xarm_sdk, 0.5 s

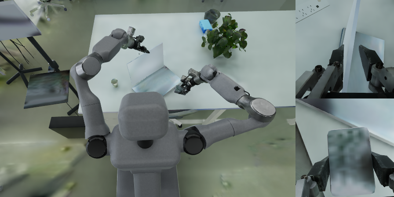R 450 -278 128, 13 40 -90, 95 -31 0, 60. L 707 -38 269, 28 -59 -76, -64 -71 31, 24. Camera -164 -6 1192, 46 -2 -89, -4 -100 0
right.set_servo_cartesian([449.8, -277.8, 128.0, 179.9, -25.2, 71.8])
right.set_gripper_position(579)
left.set_servo_cartesian([706.8, -38.3, 269.4, 157.7, -35.2, -28.8])
left.set_gripper_position(227)

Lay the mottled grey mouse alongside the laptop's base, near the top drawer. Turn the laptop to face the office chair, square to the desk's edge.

right.set_servo_cartesian([449.6, -277.9, 127.7, 180.0, -25.2, 71.8])
right.set_gripper_position(178)
left.set_servo_cartesian([683.4, -26.4, 234.7, 158.5, -32.7, -29.4])
left.set_gripper_position(200)
